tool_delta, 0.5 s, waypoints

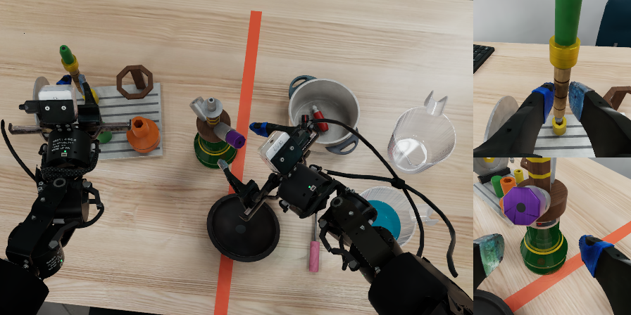R 2 801 282, -74 27 62, 64 0 77, 65. L -237 768 373, -7 18 98, 100 6 6, 13. Camera 897, 0 95 31, 100 0 0

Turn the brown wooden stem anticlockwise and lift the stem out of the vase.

R500500500500500500501 L493498509505499492487
